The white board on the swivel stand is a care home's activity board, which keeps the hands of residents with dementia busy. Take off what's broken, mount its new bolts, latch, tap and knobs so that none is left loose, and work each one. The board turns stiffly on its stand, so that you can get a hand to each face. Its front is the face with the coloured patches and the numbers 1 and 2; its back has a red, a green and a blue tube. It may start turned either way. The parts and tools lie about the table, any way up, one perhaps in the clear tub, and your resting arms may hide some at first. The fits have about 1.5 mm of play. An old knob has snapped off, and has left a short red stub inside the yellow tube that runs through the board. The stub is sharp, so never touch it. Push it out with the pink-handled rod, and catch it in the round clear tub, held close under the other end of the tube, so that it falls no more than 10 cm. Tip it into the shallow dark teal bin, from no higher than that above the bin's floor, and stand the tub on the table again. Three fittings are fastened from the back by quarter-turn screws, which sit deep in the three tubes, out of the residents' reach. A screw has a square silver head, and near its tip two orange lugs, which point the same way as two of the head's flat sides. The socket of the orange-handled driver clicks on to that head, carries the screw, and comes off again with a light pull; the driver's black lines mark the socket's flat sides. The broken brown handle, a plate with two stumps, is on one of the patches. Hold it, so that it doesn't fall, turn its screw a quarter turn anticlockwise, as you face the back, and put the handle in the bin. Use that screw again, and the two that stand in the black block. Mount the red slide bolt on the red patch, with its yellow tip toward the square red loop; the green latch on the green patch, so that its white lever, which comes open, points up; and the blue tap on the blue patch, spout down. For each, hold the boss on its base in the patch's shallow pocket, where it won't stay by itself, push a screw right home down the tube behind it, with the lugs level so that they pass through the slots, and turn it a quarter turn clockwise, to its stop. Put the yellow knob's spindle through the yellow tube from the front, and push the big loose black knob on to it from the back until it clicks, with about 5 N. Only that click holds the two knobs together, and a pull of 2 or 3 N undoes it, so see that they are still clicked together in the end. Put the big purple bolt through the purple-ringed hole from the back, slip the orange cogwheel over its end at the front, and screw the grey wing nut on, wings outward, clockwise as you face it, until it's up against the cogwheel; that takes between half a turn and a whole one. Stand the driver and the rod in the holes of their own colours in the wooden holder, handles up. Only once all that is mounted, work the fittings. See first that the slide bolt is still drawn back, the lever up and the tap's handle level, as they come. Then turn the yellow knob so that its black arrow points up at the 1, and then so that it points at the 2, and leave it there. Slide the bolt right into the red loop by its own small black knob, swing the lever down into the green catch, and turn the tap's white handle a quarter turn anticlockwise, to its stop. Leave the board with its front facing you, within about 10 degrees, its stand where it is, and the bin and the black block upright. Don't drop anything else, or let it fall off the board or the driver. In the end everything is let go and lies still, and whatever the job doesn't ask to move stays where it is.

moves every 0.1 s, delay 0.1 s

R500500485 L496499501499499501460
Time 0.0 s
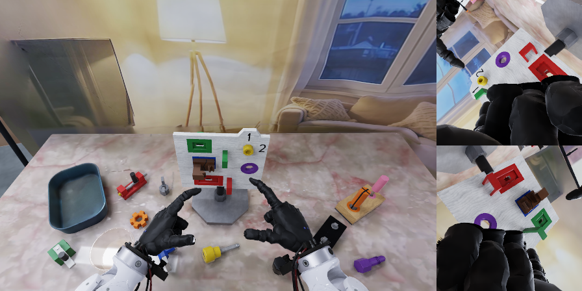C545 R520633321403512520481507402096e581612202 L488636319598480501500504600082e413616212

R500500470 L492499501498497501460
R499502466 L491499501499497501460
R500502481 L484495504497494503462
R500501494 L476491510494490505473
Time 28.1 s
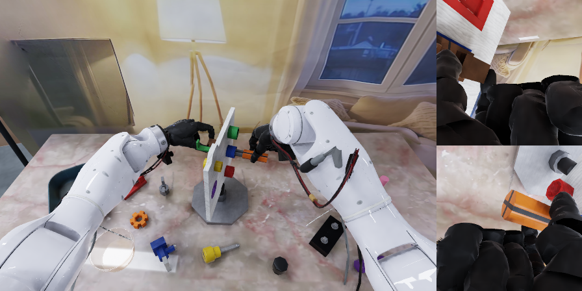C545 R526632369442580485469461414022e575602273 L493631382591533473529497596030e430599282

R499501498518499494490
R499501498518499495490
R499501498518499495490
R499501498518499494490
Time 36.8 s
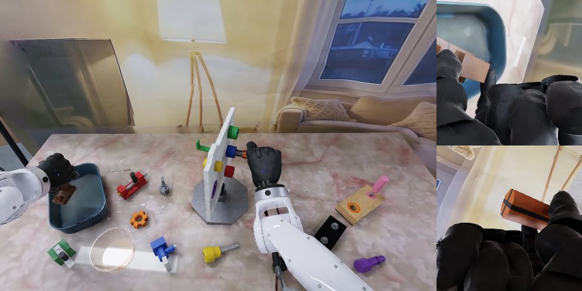C545 R526631369469561573476570432021e576617246 L378650356469595507521499598030e378582243

L494530494
L498524496
L498519498
L498516499
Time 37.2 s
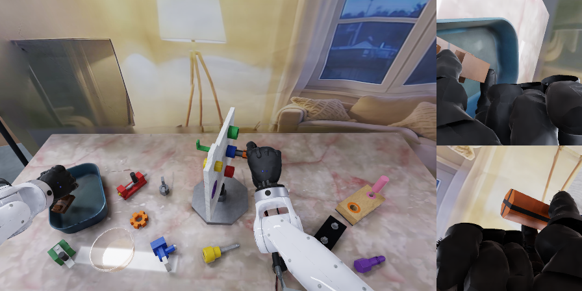C545 R526631369469561573476570432021e576617246 L376659355468594507521500598030e379585243

L500515499
L500511500
L500508500
L499507500
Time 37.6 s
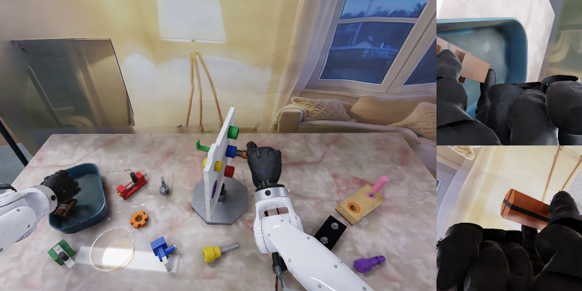C545 R526631369469561573476570432021e576617246 L376664355468594507521500598030e381587244

L499507500
L499508499
L500506499
L500505499
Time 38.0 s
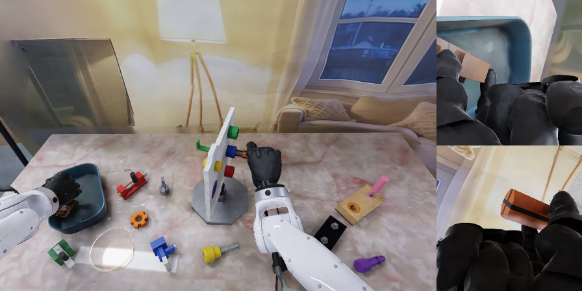C545 R526631369469561573476570432021e576617246 L376666355468594507521500598030e382589244

L499505500
L499504500
hold
hold
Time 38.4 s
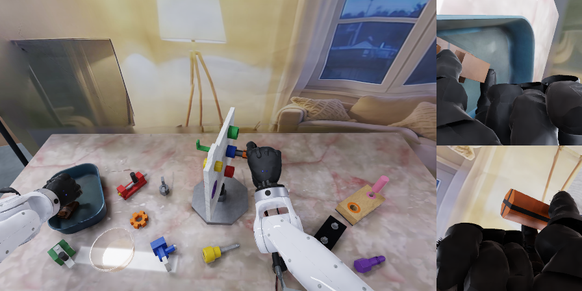C545 R526631369469561573476570432021e576617246 L376667355468594507521500598030e382589244

hold
L500501499500500501522
L500500499500500501522
L500500499500500501520
hold
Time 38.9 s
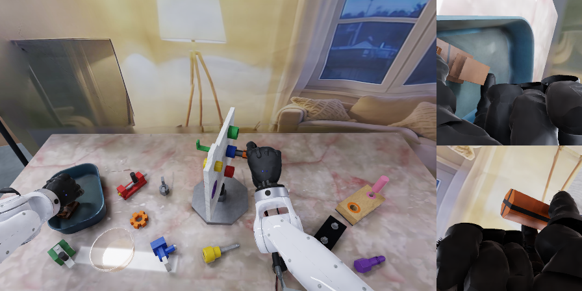C545 R526631369469561573476570432021e576617246 L376667355467594507521500598047e382589244

hold
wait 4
L500498500
L500496500
L500488500
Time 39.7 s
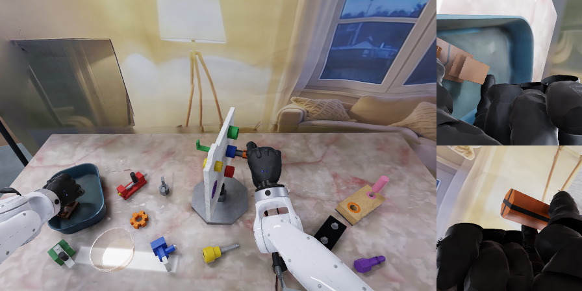C545 R526631369469561573476570432021e576617246 L376666355466594507521500598048e381588244

L501481500
L507476497501502500500
L514475493501504500500
L523483487500506500500
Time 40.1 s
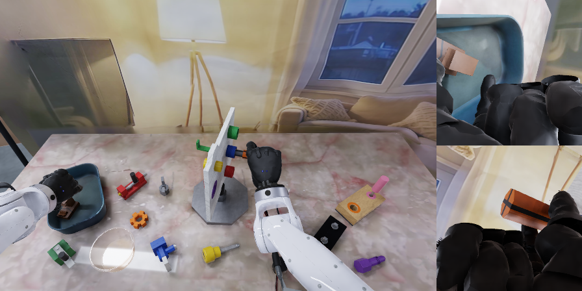C545 R526631369469561573476570432021e576617246 L380657353467594508524500597048e378583241

L530489484500508501500
L526496485500507500500
L526500485500507500500
L529502483501508501500
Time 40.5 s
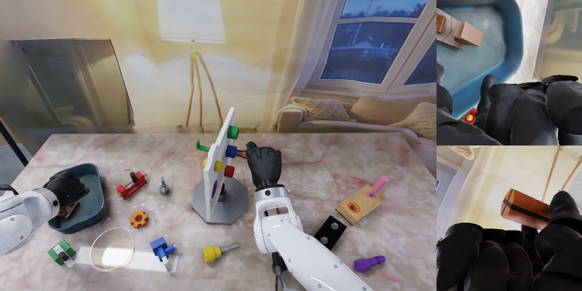C545 R526631369469561573476570432021e576617246 L390655347467593513533499594048e375578238

L534503480500509501500
L521503486499505500500
L521502487500505500500
L526501485501507501500
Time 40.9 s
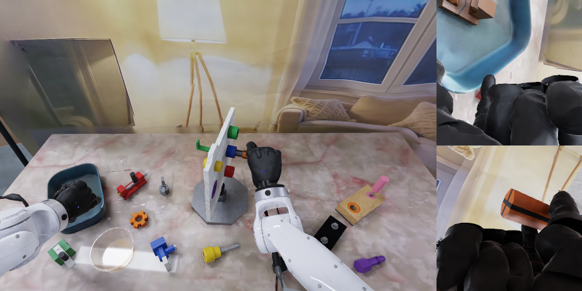C545 R526631369469561573476570432021e576617246 L398655342467593516540499592048e374576236

L534504480500509501500
L521503487500505500500
L521502487500505500500
L526501485500507501500
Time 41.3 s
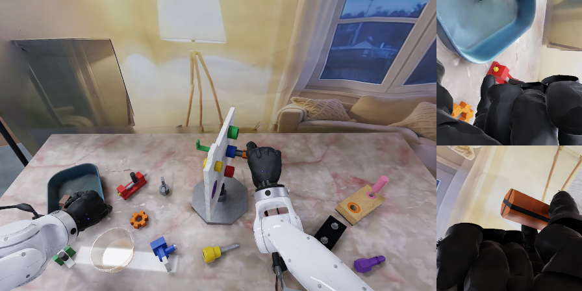C545 R526631369469561573476570432021e576617246 L408656336467592520548499587048e374575235

L534503480500508501500
L521503487500505500500
L522503487500505500500
L527502485501507500500
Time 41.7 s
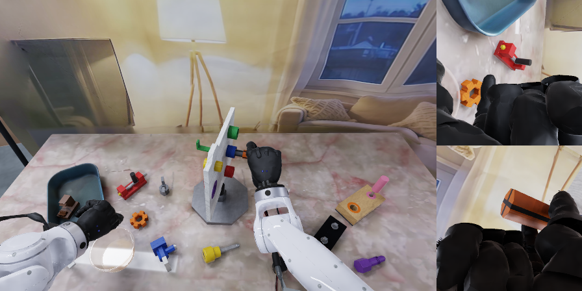C545 R526631369469561573476570432021e576617246 L418657331467592523556499583048e374575234

L535503480500508500500
L522503487499505500500
L523502487500505500500
L527501485501507500500
